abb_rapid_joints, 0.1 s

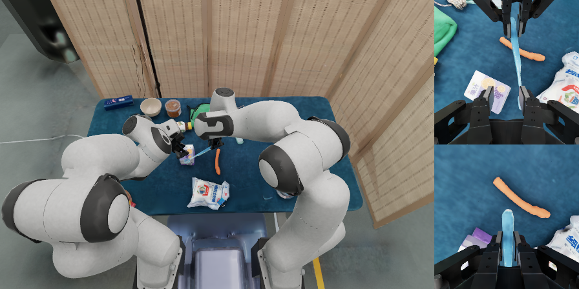R joints 28 13 3 -127 15 139 29, 450 53 141, -11 14 -98, -81 -59 0, 13. L joints -27 -21 23 -164 -43 155 50, 396 176 184, 24 -43 -87, -87 -50 0, 33. Camera -148 27 1128, 52 0 -85, 3 -100 2
T_ROB_R: MoveAbsJ [28.0,13.2,2.9,-127.4,14.5,138.6,28.9], vmax, fine, tool0;
T_ROB_R: g_MoveTo 12.8;
T_ROB_L: MoveAbsJ [-26.9,-21.0,23.4,-164.1,-43.2,155.5,49.9], vmax, fine, tool0;
T_ROB_L: g_MoveTo 33.4;

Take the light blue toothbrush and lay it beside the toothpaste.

T_ROB_R: MoveAbsJ [28.3,13.0,2.8,-127.7,14.7,139.1,31.9], vmax, fine, tool0;
T_ROB_R: g_MoveTo 0.0;
T_ROB_L: MoveAbsJ [-27.2,-21.1,22.6,-164.0,-43.5,155.6,48.8], vmax, fine, tool0;
T_ROB_L: g_MoveTo 33.9;
